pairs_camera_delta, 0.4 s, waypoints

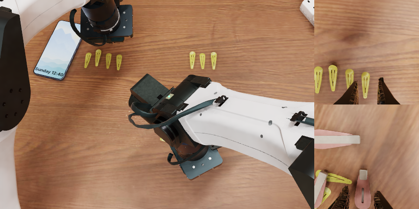R 72 99 693, 15 36 92, 44 81 -39, 26. L -89 -144 788, 7 21 98, 100 -4 -6, 18. Camera 699, -6 -44 -90

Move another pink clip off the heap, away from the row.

R: position x=+7 y=+14 z=+8 rotation rx=-1.8 ry=+1.5 rz=-1.2 grip=-2 | L: position x=+0 y=+0 z=+0 grip=-1
